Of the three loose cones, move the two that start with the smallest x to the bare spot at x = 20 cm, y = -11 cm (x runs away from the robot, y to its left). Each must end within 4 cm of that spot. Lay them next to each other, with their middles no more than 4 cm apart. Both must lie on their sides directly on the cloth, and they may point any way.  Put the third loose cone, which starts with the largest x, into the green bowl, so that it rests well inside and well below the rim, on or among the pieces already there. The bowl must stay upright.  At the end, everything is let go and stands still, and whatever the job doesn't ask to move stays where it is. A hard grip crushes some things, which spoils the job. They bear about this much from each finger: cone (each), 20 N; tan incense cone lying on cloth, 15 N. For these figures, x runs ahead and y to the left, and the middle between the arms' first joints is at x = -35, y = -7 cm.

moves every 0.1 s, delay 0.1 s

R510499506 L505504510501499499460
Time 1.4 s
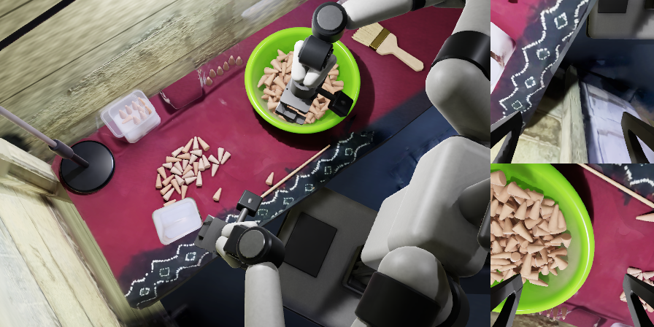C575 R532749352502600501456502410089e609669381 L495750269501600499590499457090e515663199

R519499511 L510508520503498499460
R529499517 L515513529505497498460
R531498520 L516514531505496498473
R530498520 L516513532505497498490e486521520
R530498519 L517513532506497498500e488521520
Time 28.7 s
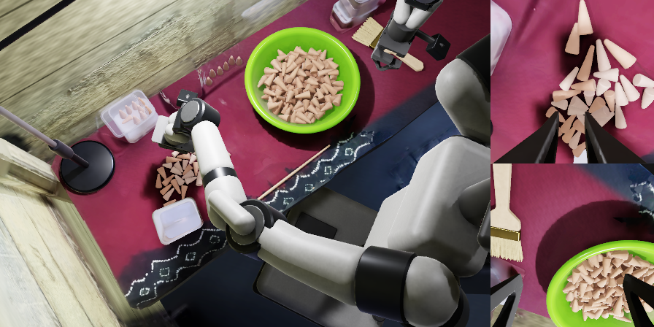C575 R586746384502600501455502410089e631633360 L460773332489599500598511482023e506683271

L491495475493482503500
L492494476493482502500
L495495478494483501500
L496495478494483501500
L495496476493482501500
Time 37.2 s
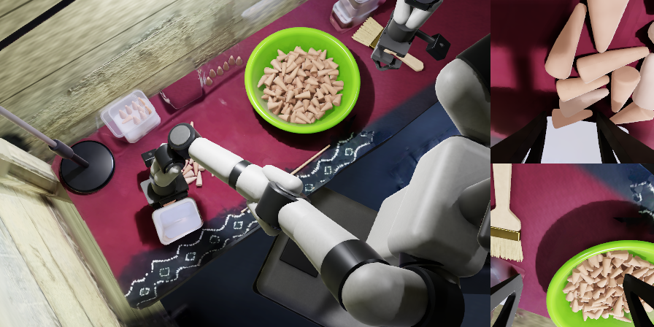C575 R586746384502600501455502410089e631633360 L454791300501596471589512544043e518705284

hold
L499498499
L498498499
L498498499
L498498499
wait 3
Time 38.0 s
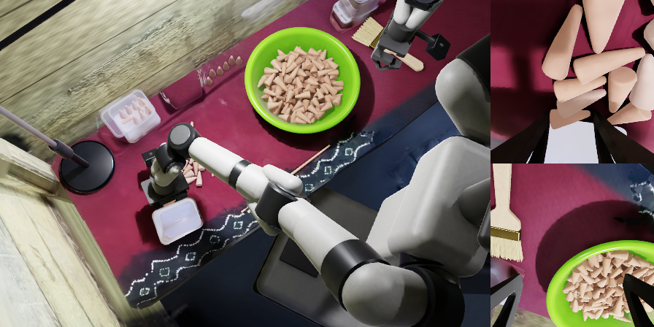C575 R586746384502600501455502410089e631633360 L454791300502596471589512544040e518705284

hold
L500500500500500500493
L500500500500500500493
hold
L498499499
hold
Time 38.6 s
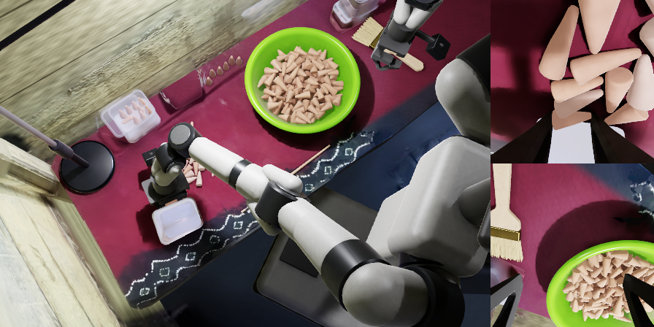C575 R586746384502600501455502410089e631633360 L454791301502596472589511545034e516701284

hold
L499494500
L499488500
L498471500e472435500
L493455501e477432498
L486462500500501504500
L488482498499500504500
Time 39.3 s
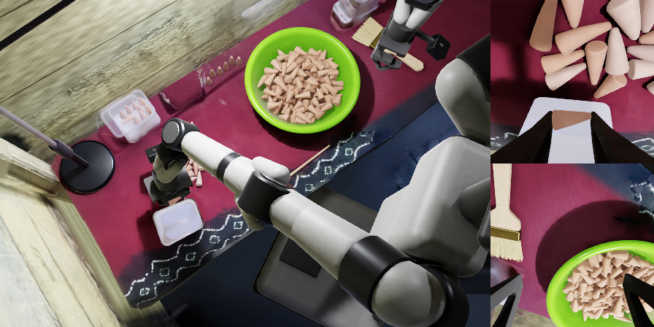C575 R586746384502600501455502410089e631633360 L454780301501596472589512543034e510686284

L499499497
L504504498
L502501499
hold
hold
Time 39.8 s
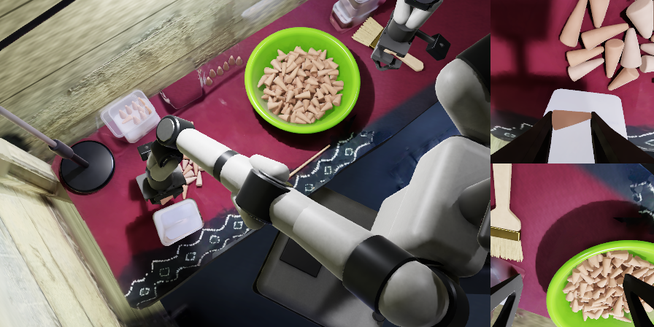C575 R586746384502600501455502410089e631633360 L453780301500596472589512543034e510683285

L503497512502501499500
L505495524503502499500
L509493534504503499500
L512493538505503498500
L513493537505502498500
L513494536505502498500
L514494537505503497500
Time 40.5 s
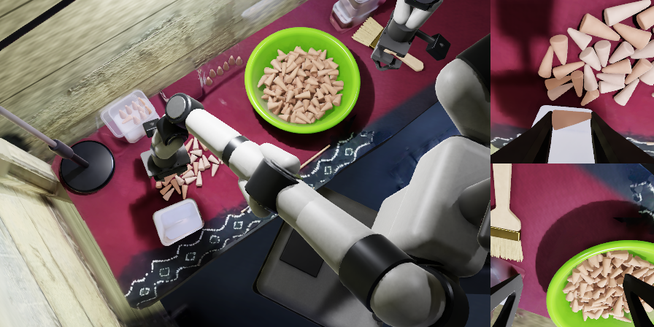C575 R586746384502600501455502410089e631633360 L456775318499598478591510539034e514686289

L514494537505503497500
L513498526503501497500e515527505
L517500524504501497500e514518506
L519499527504502496500
L521495534505503496500
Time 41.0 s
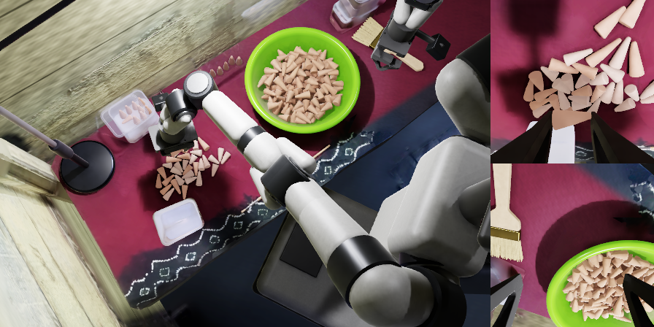C575 R586746384502600501455502410089e631633360 L461773331498599484593507536034e521694293

L515493529504502497500
L517493526506503498500
L521494526508504498500
L525493527510506499500
L519497514508503498500e499536478
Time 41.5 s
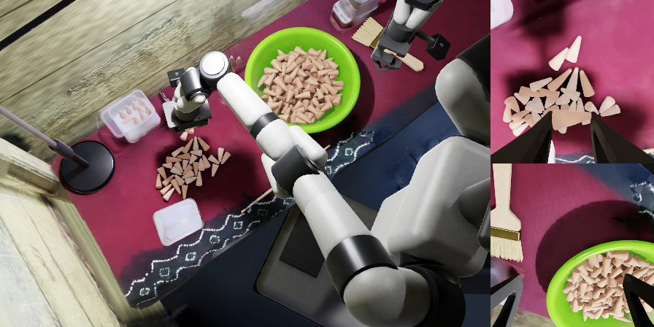C575 R586746384502600501455502410089e631633360 L469765349498600497596503528034e525697295

L525506508507503496500e499531477
L531506512508504495500
L529497519510505497500
L521497514507503497500
L523498513506503496500e498505492
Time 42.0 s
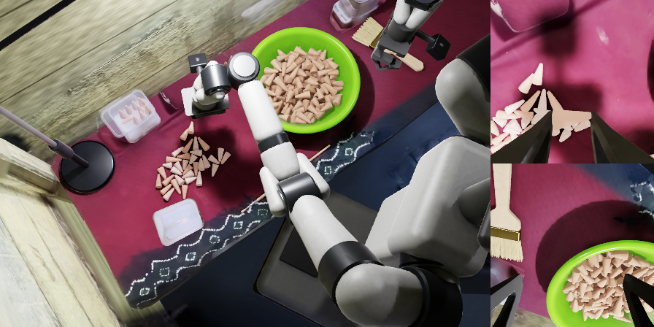C575 R586746384502600501455502410089e631633360 L480764356499599511598498520034e526709288

L529498515508504496500e498508489
L528495518509506499500
L515495512506503500500
L522501509503504500500
L529501511502506501500
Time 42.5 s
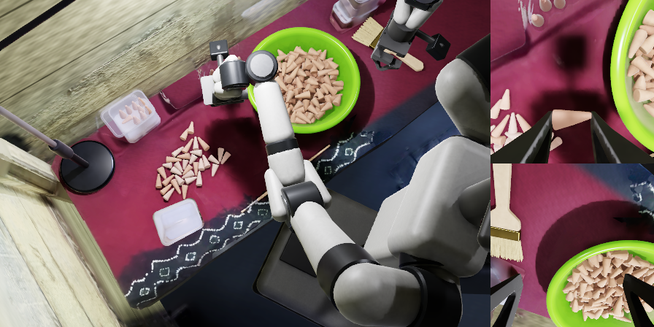C575 R586746384502600501455502410089e631633360 L493763363505597522599492512034e528713285

L535499514502507501500e503501499
L521498509502503500500e498498499
L520496508502504502500
L523497508501504503500
L534499511501506502500
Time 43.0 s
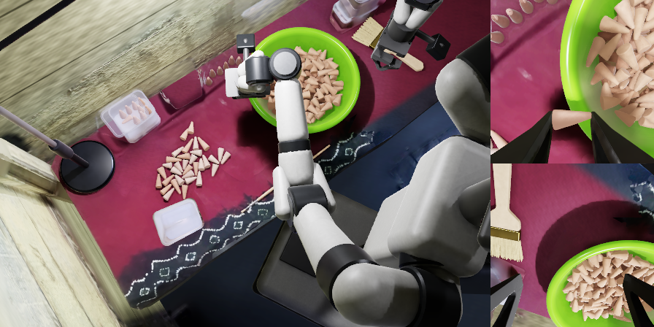C575 R586746384502600501455502410089e631633360 L507762369506597524600494502034e531715285

L523499508501503501500
L524499508501504501500
L529499510502505502500
L537499512502506501500
L523499507501503501500e507501503
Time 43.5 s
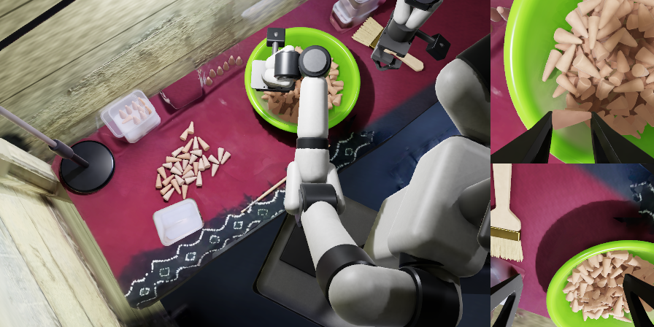C575 R586746384502600501455502410089e631633360 L523763374506596526600496492034e536717286

L521504508502503501500
L527512509502505501500
L534516509501507501500
L522509507501504500500
L509510504
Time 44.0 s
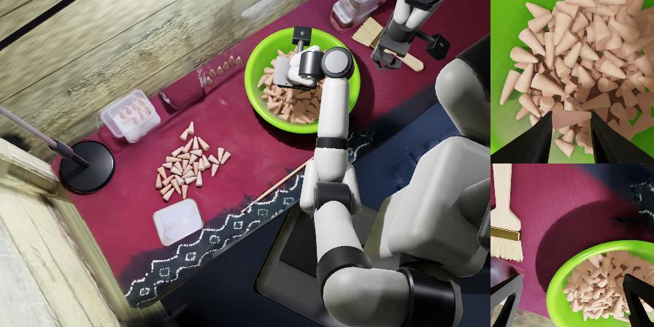C575 R586746384502600501455502410089e631633360 L535767377506596527599498485034e543720287

L503514503
L502519500
L502515500500501500500
L501510502
L500508502
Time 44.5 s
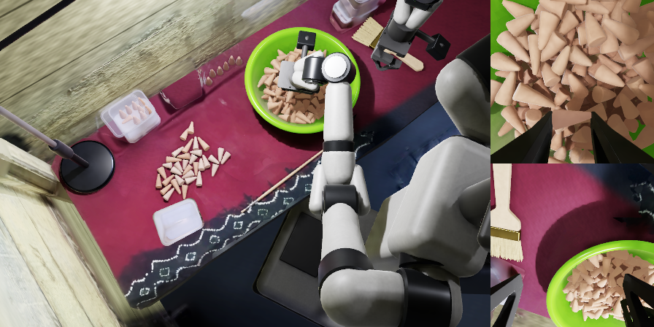C575 R586746384502600501455502410089e631633360 L536774378506596528599499483034e548723287

L500507500
L500505501
L499505501
L500505501
L500505501
